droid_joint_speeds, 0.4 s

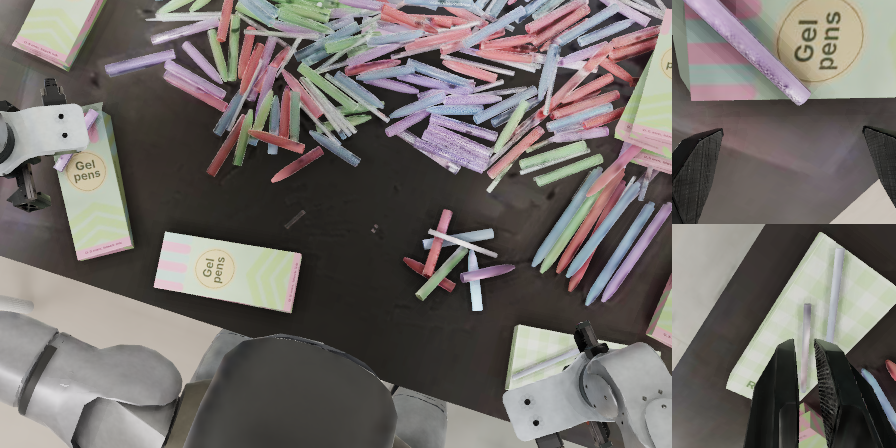R joints -82 -111 101 -36 -5 -8 56, 144 -242 75, -2 1 -100, 77 63 -1, 9. L joints -44 100 -69 17 -32 11 -57, 189 378 41, 2 -5 -100, -83 -55 1, 81. Camera 92 -3 951, 15 5 -99, 32 -95 0

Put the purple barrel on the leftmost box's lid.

[0.00, 0.00, 0.00, 0.00, 0.00, 0.00, 0.00, 0.90, 0.04, -0.15, -0.03, 0.10, 0.01, -0.02, 0.09, 0.00]
